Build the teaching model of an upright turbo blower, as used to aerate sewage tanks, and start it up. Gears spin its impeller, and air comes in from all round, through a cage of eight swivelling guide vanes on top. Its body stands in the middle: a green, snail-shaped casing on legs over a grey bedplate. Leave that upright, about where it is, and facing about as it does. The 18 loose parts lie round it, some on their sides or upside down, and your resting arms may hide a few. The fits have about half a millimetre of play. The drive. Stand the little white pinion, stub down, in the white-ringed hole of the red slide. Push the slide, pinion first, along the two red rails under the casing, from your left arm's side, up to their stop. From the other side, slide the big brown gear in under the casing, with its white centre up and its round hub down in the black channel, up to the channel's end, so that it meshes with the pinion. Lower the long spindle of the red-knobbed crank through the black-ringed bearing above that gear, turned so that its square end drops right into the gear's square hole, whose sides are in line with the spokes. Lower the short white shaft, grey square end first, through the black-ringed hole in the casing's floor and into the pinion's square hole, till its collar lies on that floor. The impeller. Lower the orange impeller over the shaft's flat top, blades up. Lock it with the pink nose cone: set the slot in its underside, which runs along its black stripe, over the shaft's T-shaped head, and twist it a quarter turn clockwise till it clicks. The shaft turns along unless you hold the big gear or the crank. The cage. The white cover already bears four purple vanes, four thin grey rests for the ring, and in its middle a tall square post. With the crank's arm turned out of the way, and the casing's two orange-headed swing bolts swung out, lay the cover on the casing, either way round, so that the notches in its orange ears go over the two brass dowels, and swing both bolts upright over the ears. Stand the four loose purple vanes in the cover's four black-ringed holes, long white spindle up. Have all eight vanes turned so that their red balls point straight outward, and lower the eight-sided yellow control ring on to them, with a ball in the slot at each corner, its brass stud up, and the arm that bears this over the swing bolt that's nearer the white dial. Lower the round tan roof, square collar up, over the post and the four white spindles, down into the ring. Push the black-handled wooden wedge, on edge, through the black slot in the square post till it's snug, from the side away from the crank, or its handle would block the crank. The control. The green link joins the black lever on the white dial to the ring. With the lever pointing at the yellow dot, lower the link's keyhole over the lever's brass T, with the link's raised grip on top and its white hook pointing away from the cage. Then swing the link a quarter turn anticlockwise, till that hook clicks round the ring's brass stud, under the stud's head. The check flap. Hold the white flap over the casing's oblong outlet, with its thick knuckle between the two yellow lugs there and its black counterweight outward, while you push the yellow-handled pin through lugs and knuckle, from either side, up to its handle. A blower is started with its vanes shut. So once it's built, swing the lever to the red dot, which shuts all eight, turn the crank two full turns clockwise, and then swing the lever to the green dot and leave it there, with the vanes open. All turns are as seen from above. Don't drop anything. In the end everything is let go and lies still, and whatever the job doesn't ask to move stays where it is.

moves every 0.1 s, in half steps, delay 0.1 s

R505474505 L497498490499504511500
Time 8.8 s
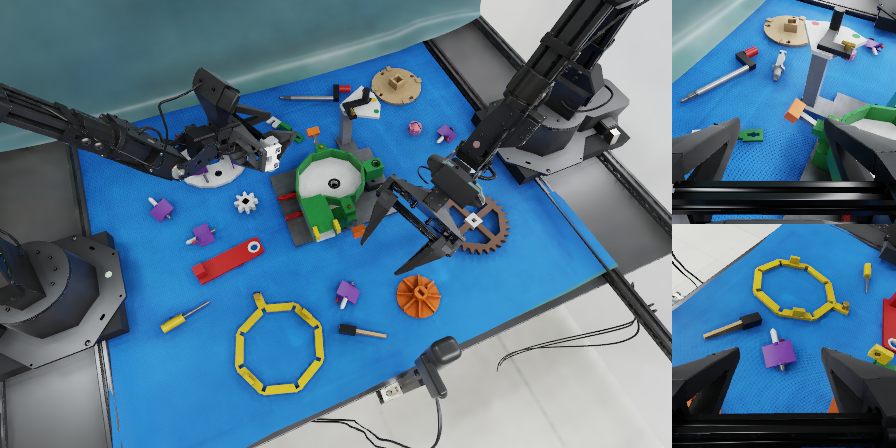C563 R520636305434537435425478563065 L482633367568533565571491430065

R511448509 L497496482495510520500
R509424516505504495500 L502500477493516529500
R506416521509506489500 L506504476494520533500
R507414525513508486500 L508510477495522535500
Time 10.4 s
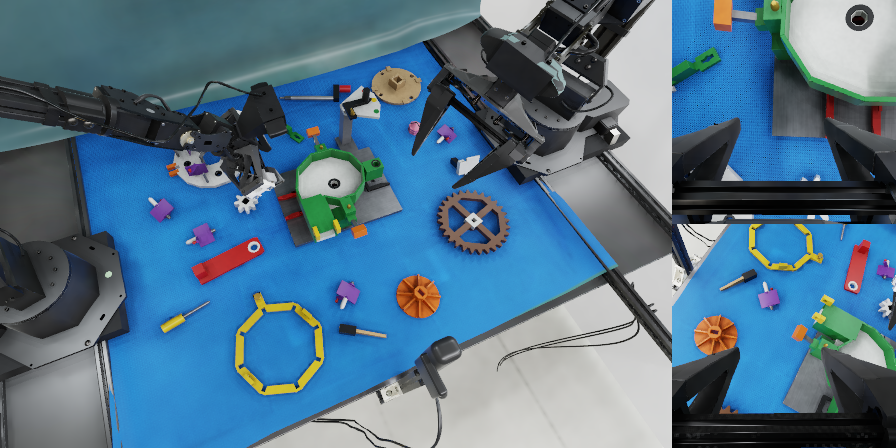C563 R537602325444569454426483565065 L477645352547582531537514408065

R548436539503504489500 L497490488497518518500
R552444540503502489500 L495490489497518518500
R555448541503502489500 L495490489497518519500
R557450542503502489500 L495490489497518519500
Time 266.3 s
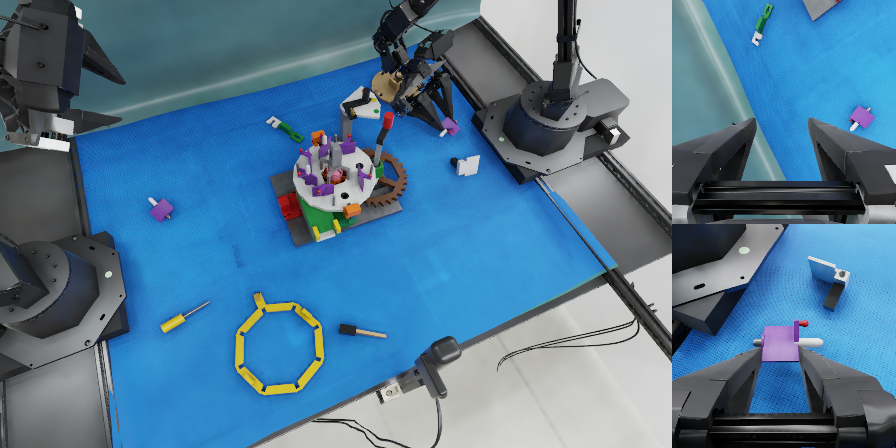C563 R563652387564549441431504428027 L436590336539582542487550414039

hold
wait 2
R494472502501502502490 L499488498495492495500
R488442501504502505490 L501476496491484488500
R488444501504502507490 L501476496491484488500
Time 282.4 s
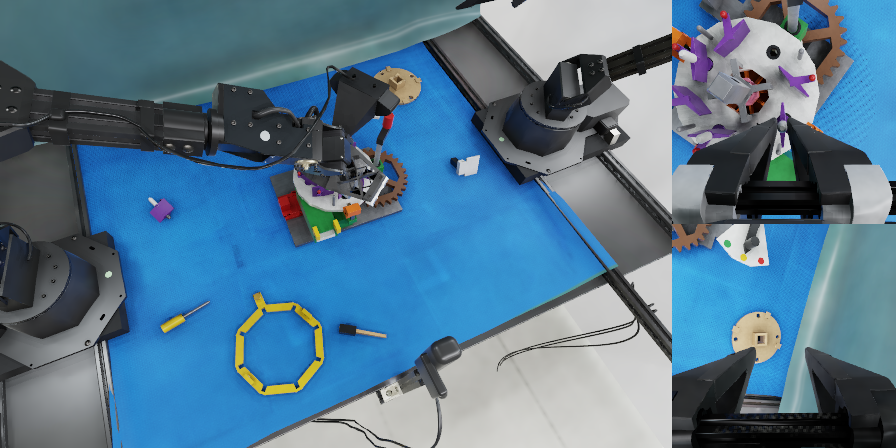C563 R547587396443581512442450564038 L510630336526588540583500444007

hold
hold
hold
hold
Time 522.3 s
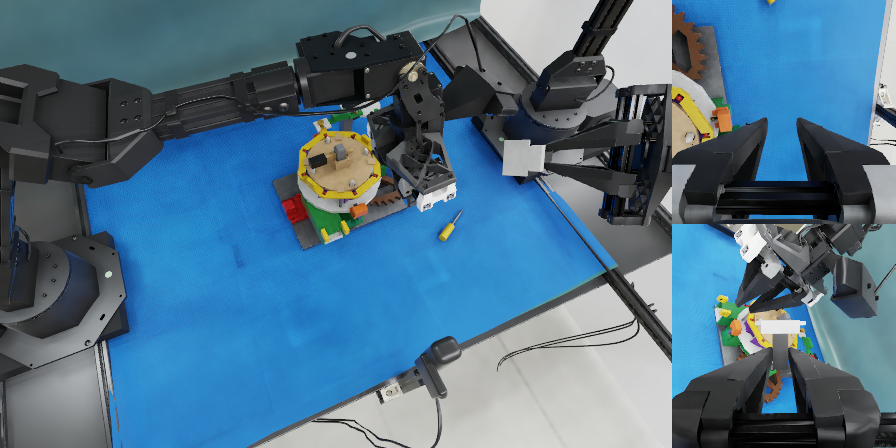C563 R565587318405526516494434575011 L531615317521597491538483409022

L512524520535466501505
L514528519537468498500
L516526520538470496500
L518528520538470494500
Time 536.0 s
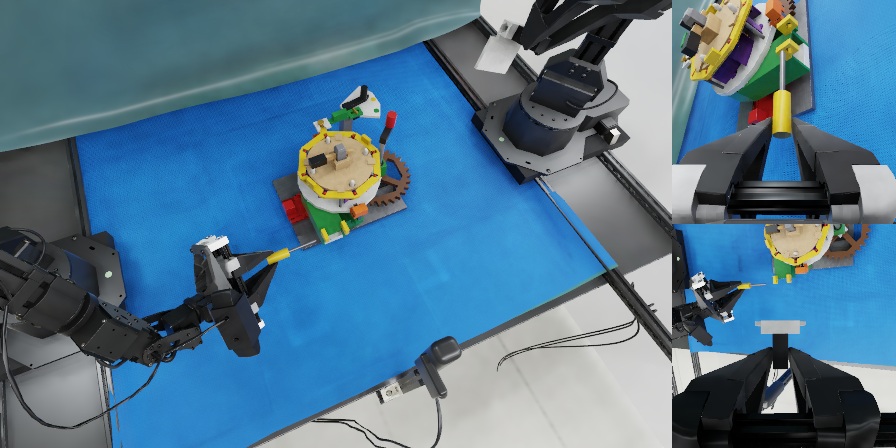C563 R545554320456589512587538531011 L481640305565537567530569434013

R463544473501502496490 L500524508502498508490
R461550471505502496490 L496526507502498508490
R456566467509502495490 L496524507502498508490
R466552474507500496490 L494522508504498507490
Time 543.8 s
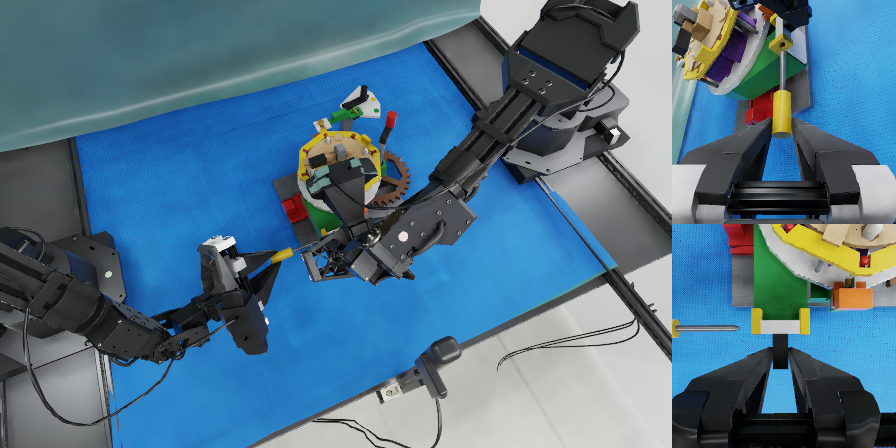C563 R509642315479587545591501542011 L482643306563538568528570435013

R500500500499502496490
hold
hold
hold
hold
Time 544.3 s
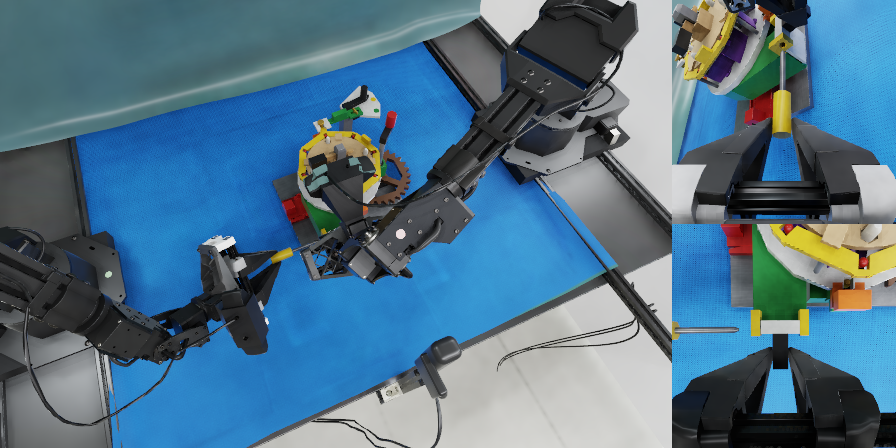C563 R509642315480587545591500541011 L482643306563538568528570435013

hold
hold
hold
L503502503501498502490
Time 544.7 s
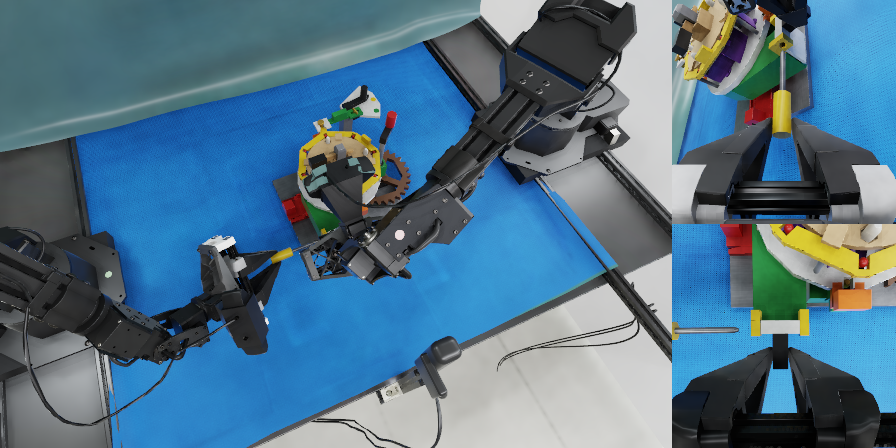C563 R509642315480587545591499541011 L482643306563538568528570435013

L505502505
L508504506
L509504510
L509502510
L510502508
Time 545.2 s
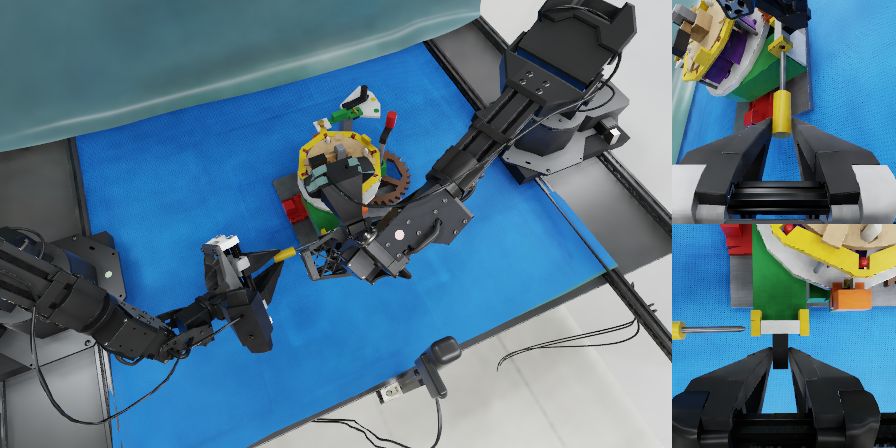C563 R509642315480587545591499541011 L483644307563538568528570435013

L510502506
L508502506501502498490
L505500505
L501500504
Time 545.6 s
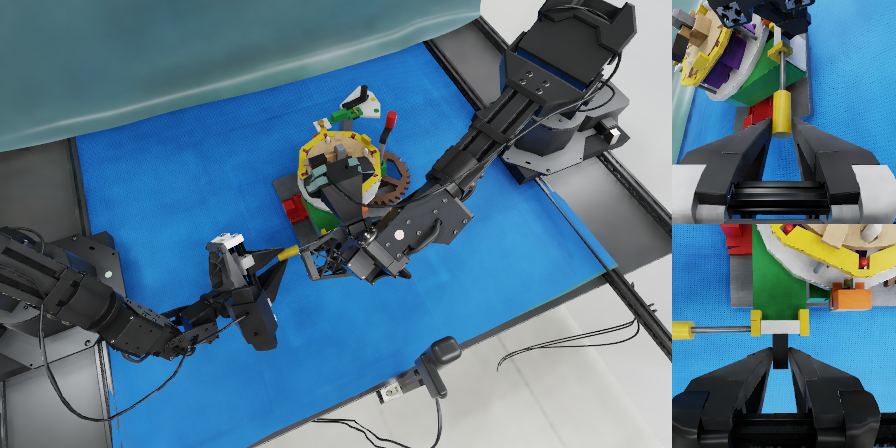C563 R509642315480587545591499541011 L485644307563537568528570435013

hold
hold
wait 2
L505500503
L510500506
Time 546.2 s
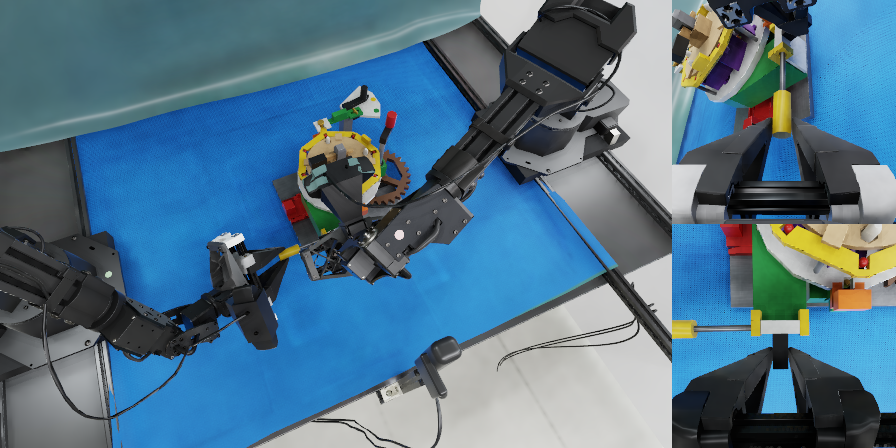C563 R509642315480587545591499541011 L485644308564537568529570435013

L512500507
L514500506
L511500503
L507498502
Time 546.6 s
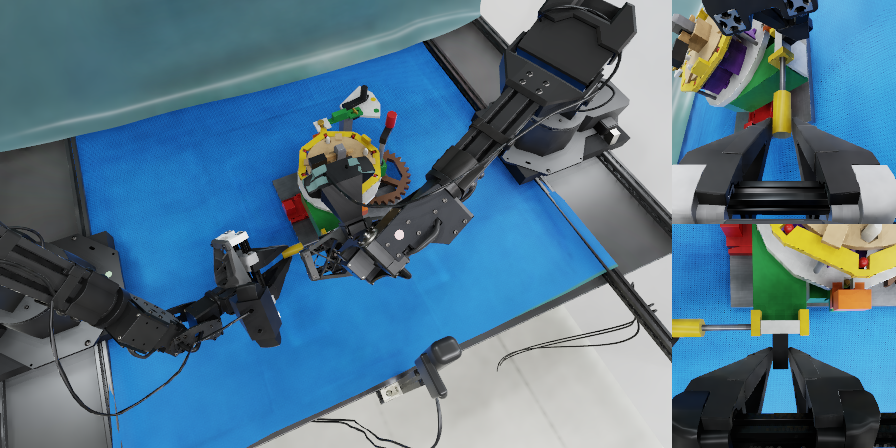C563 R509642315480587545591499541011 L486644309564536568528571435013

L504498501
L502500501
L502500501
L502500501
L504498501
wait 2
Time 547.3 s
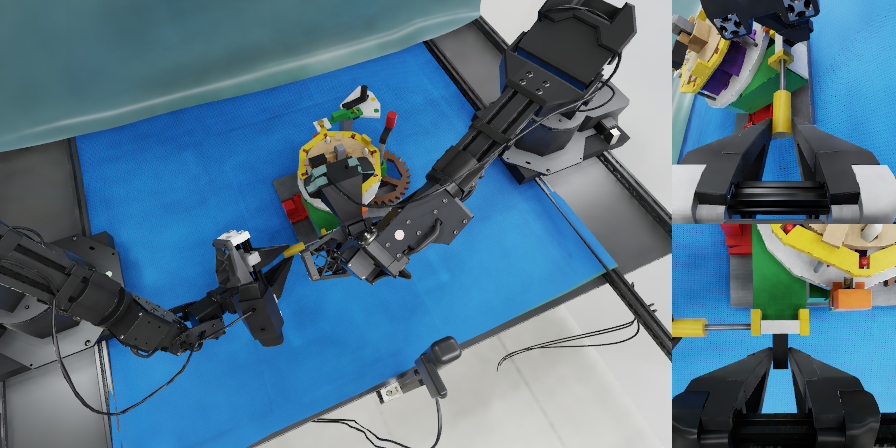C563 R509642315481587545591499541011 L487644309564537568528571435013

hold
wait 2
L507500502500498500490
L512498505
L517500508
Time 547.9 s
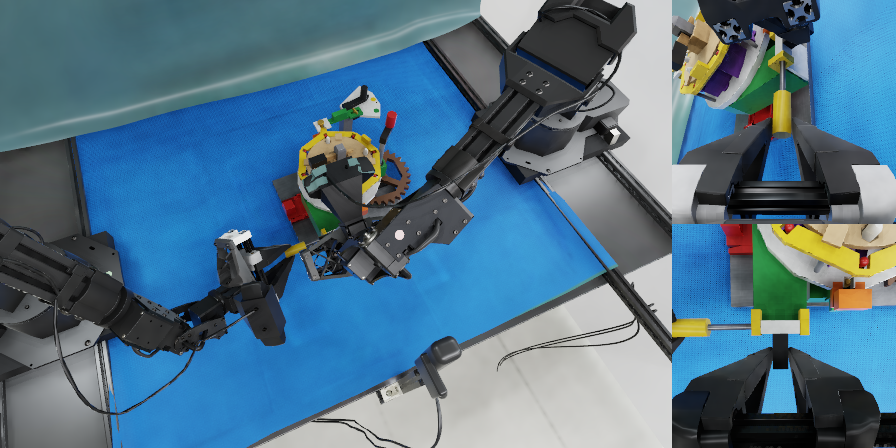C563 R509642315480587545591499541011 L487644309563537568529571435013

L519498509501500498490
L512498507
L514498506
L514498506
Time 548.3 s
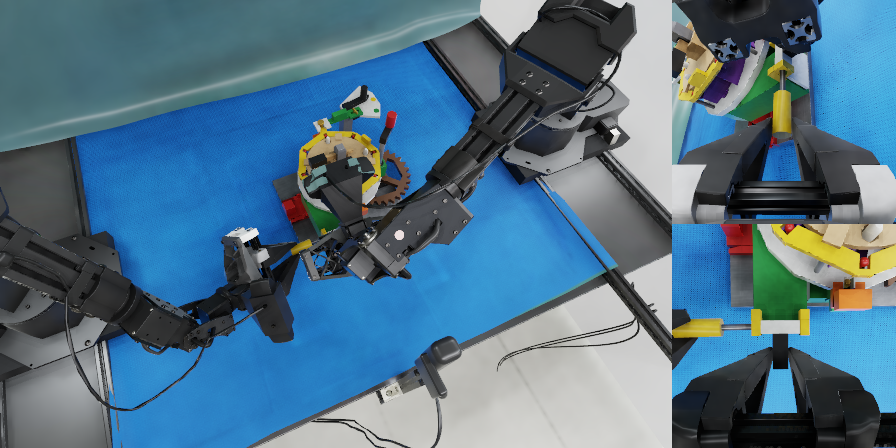C563 R509642315480587545591499541011 L490644310563537568529571435013

L517498508
L517498508
L515500508
L512500507501502498490
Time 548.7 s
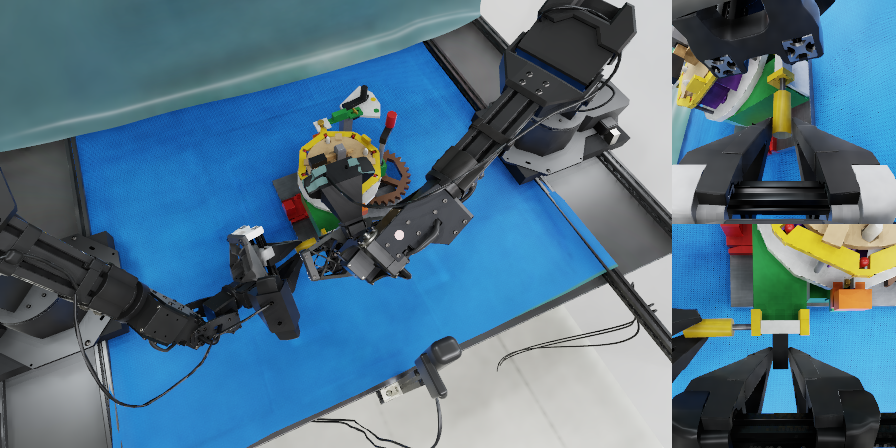C563 R509642315480587545591499541011 L492644311563536568529571435013

L509500504
L505500503
hold
hold
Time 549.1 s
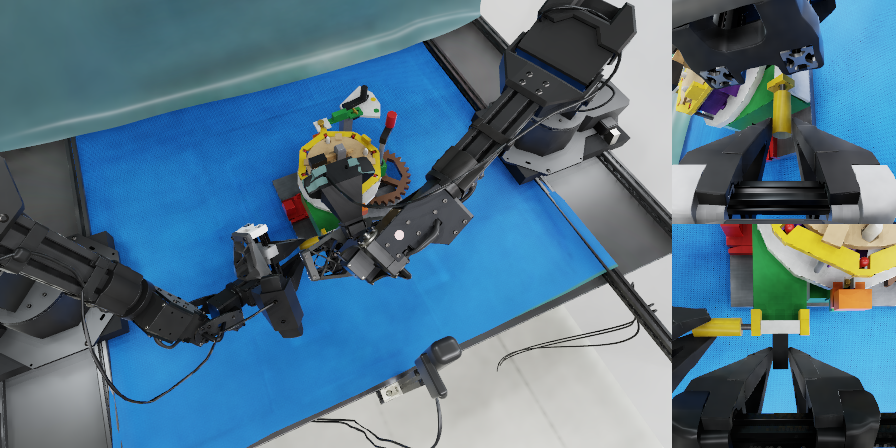C563 R509642315480587545591499541011 L493644312564536568529571436013

hold
L502500501
L502500501499502498490
L505500503
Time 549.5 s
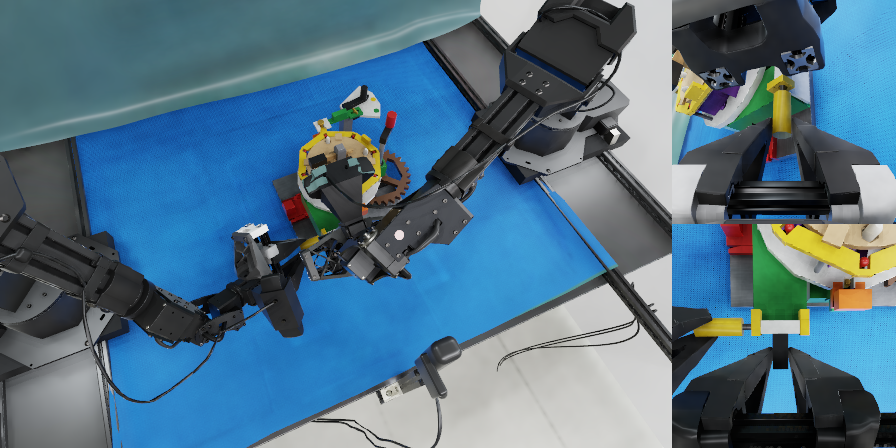C563 R509642315480587545591499541011 L493644312564535568529571436013

L507500504
L509498504
L510500506
L509500504
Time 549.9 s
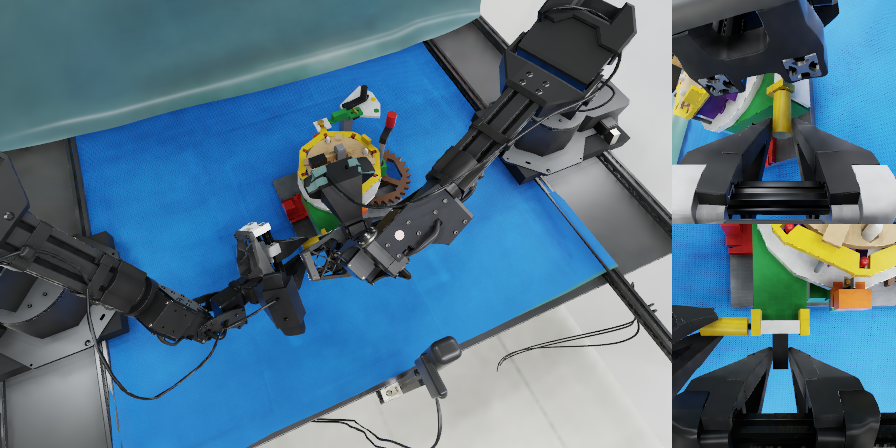C563 R509642315480587545591499541011 L494644312565535567529570435013

L505498503
hold
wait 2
R500500500499500498526
R498500501500500500526
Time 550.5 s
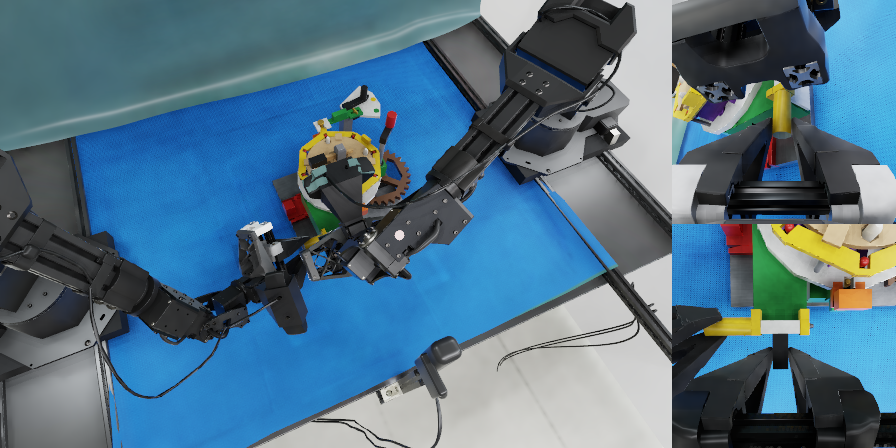C563 R509642315480587545591499541013 L495644313565535567529570435013

R501500502500500500520
R501500502
hold
hold
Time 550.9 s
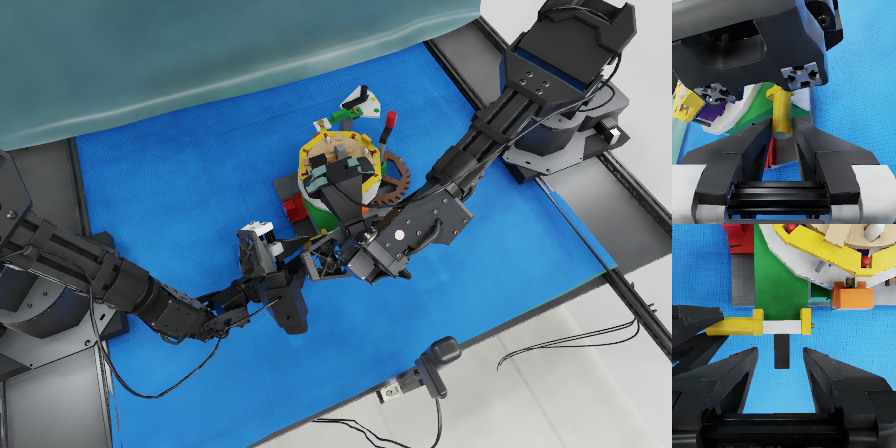C563 R509642315480587545591499541035 L495644313565535567529570435013

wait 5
R501492498
R503486495
R504482491
R505478486
R503478482
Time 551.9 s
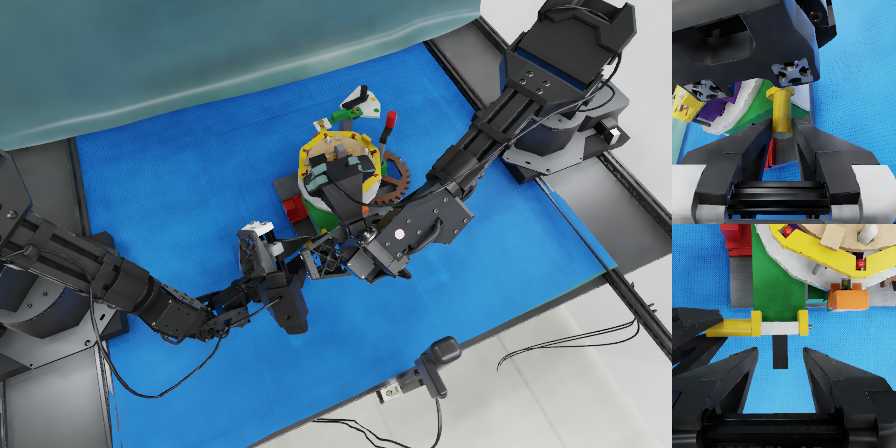C563 R509641315481587546591498540035 L495644313565535567529570435013

R503476482
R505476480
R505482482
R504488484 L500500500500500500526
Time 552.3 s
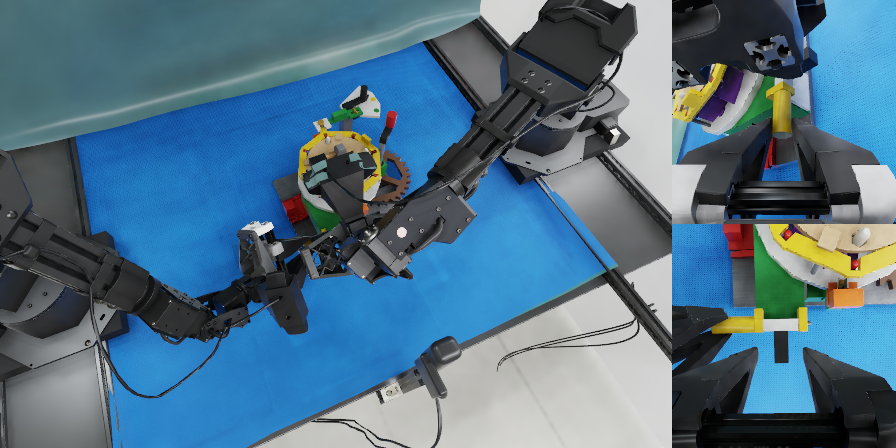C563 R509638314481587546592498540035 L495644313565535567529570435013

R503492489 L500500500500500500526
R504494491 L500500500500500500520
R503494489 L498502492
R504494491 L500502492
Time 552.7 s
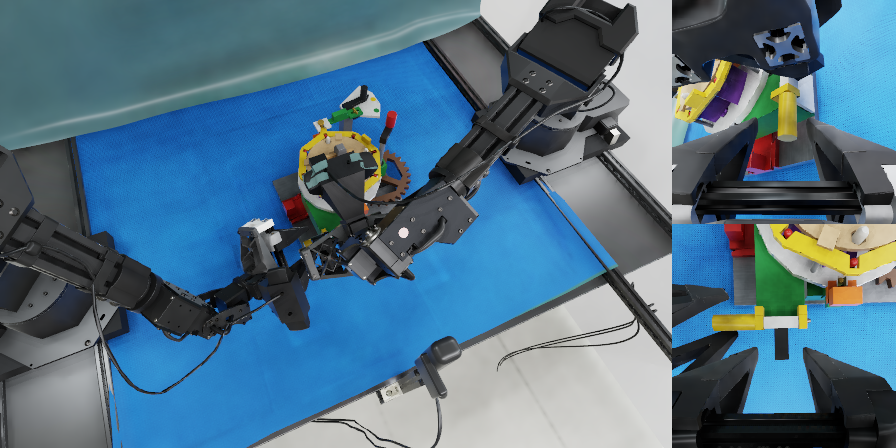C563 R509638314481587546592499540035 L495644314565535568530570435037

R502494491 L498502492
R502494493 L498502494
R499496496 L498502494
R499496498 L499502496
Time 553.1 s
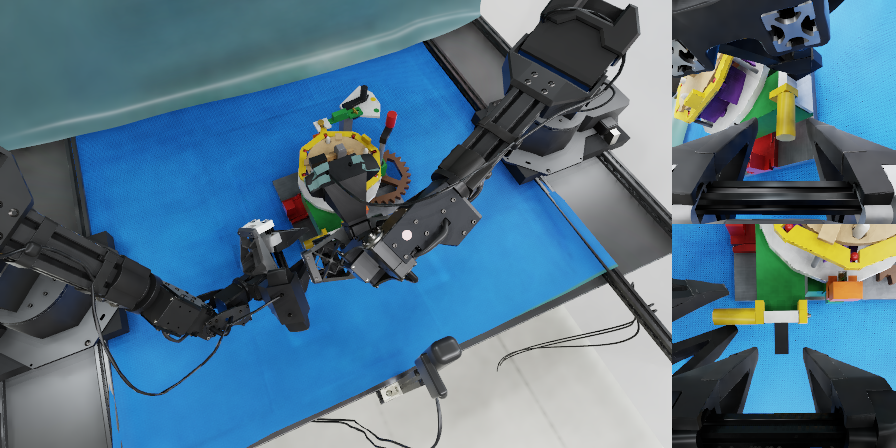C563 R510637313481587545591499541035 L495644313565535568530570435037

hold
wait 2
L483492484
L468484467
L463462454
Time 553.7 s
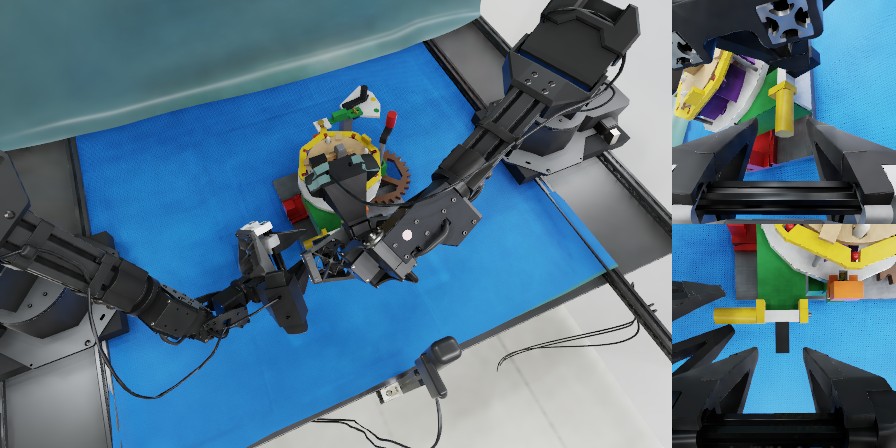C563 R510637312481587545591499541035 L494643312565535568530570435037

L464446454503500497500
L470442460
L477438469500494494500
L484430471500492492500
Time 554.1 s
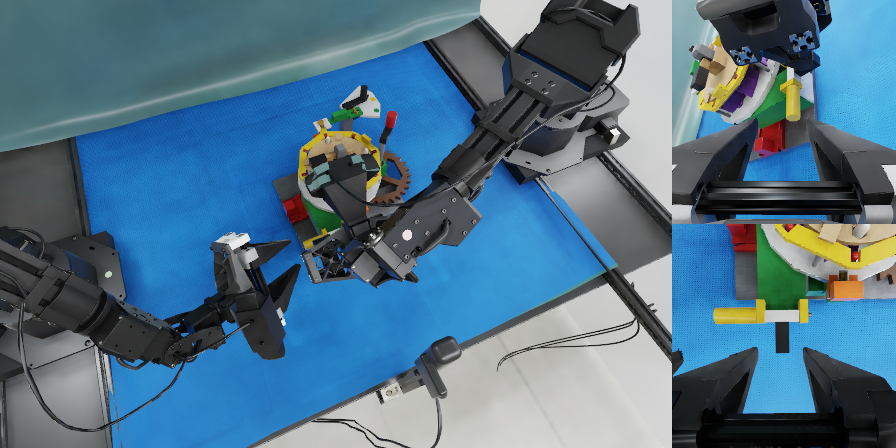C563 R510637312481587545591499541035 L489634303565533568530571436037

L488424472499492490500
L498446478498496492500
L500444484495492491500
L498432486493488489500
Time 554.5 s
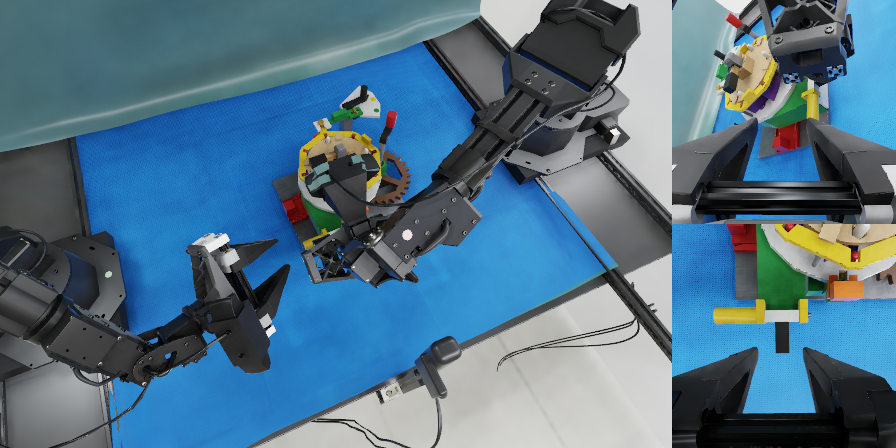C563 R510637312481587545591499541035 L486624299564531570535570437037

L500416484492484488500
L500440485493490489500
L495442491487486491500
L488434495481482493500
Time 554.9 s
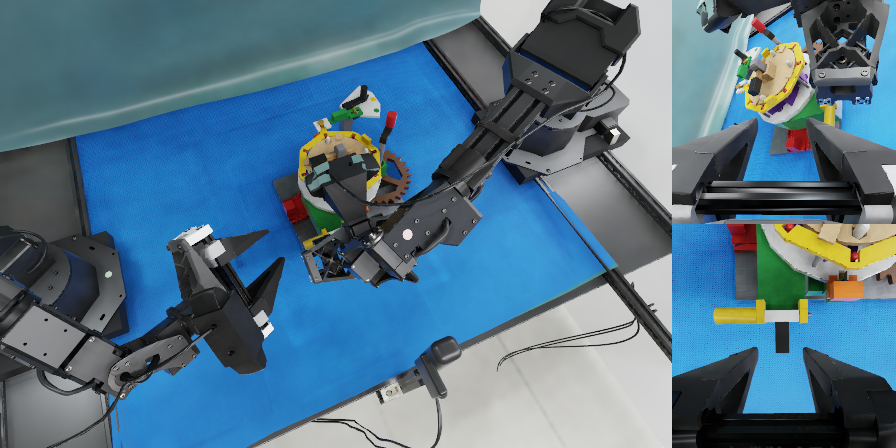C563 R510637312481587545591499541035 L485613298560531574544565438037

L488428495481482493500
L480432495474480495500
L474436497468478496500
R494472510496506499500 L470444498462480496500
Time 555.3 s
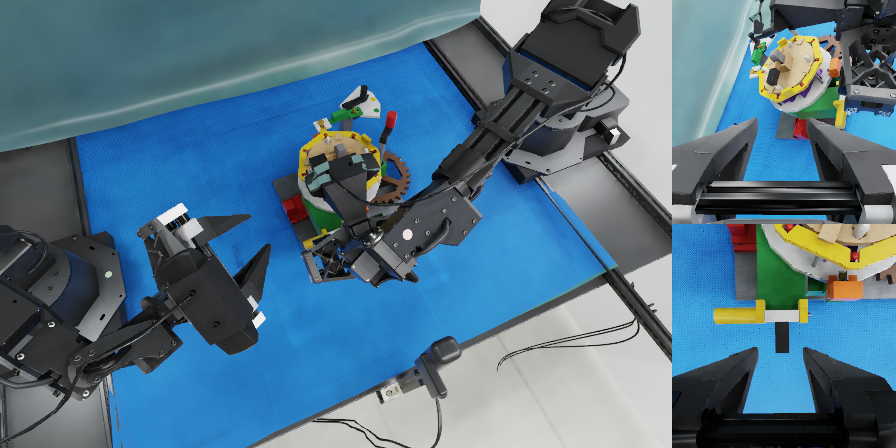C563 R510637312481587545591499541035 L481602297551539576553556436037

R489444520492510500500 L471454500460482498500
R489448520494510500500 L484470500470488498500
R481454538492516500500 L488476501475490499500
R482460555487520499500 L487480499475492499500
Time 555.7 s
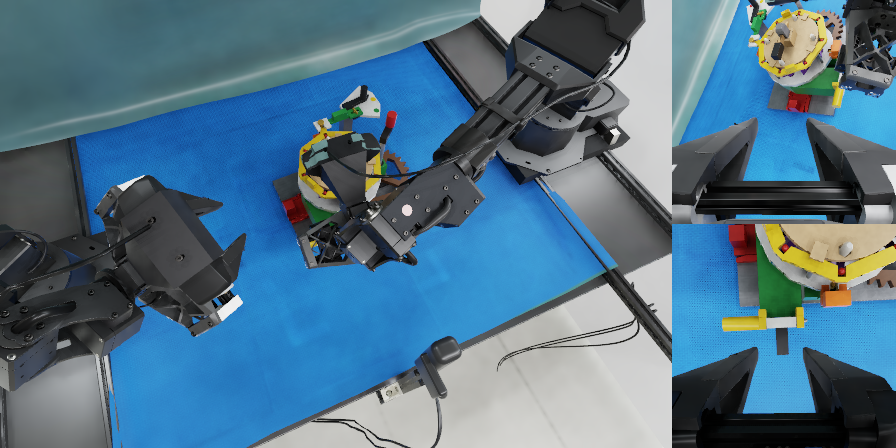C563 R509630314483589543593500537035 L475595297544555571559542431037

R479454568484526500500 L485478500473492499500
R480460580484528500500 L485478498470492498500
R487470582485530498500 L486478495468492498500
R492478575485528498500 L488478493470494498500
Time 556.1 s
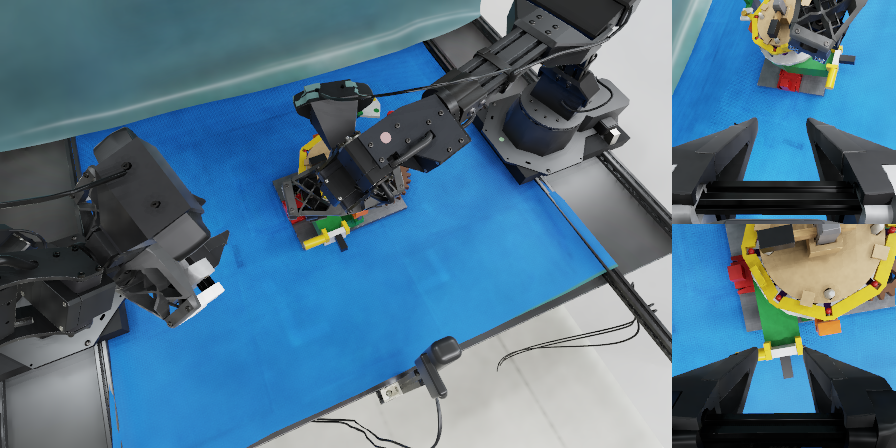C563 R506621325488593536597504524035 L471592296541567563562531427037

R496482576485528498500 L489478491470494496500
R499486579483528498500 L487478489468494496500
R501490570485526500500 L491480490472496495500
R502492574484528500500 L491478488469498494500
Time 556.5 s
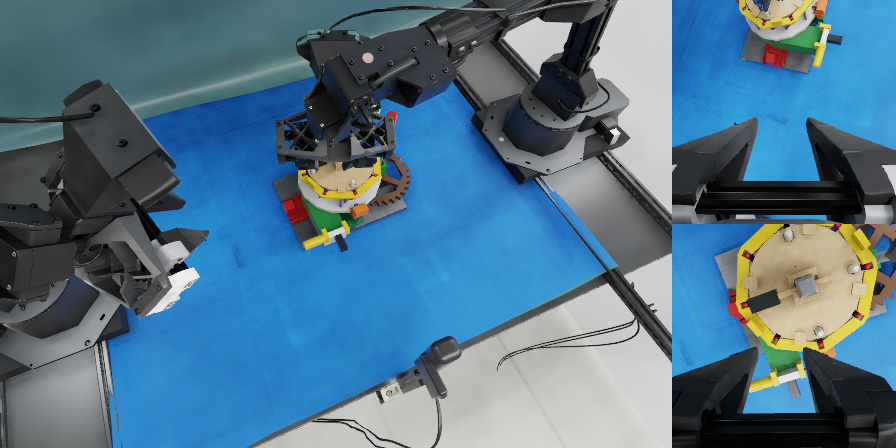C563 R505616337492596528600506508035 L466589294539577550564516425037

R509496576484530500500 L491476482467498493500
R508500566485526500500 L496478485471498493500
R510502568485528500500 L497476482471500491500
R515502570484532500500 L494474477466500491500
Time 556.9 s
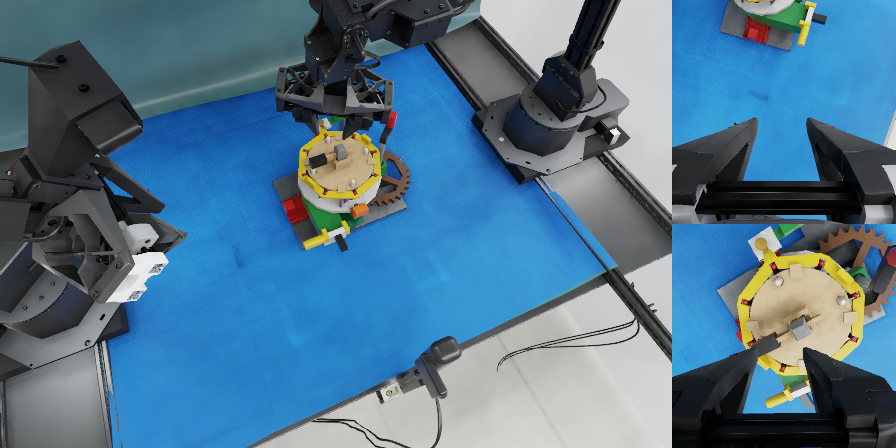C563 R505613349494598519599508491035 L463586291540584536565501424037

R513504556485526500500 L497476482473500491500
R516506564485530500495 L498472478470502490500
R522510566482534501495 L496468472466502489500
R518512551487526499500 L500474479475502490500
